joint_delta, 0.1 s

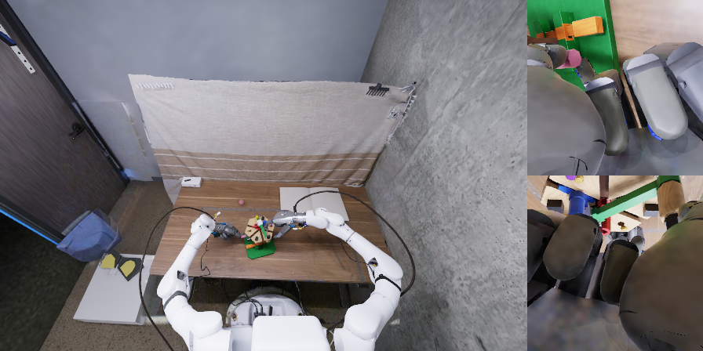R joints 8 -57 -71 -99 2 29 30, 496 5 259, -35 46 -82, -76 -65 -4, 44, tips -15 -141 238, -15 -191 238, 4 -138 136, 28 -137 128, 36 -151 114. L joints 15 47 43 -82 -10 38 -57, 546 186 114, -51 -74 -44, 49 17 -85, 11, tips -50 157 217, -49 176 219, -24 140 124, -1 144 121, 16 150 113. Camera -42 73 1317, 67 -2 -74, -2 -100 1

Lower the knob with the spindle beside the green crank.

R486507507499490498498499m500500500r500500500l500500500 L500500500500500500500489t500500500
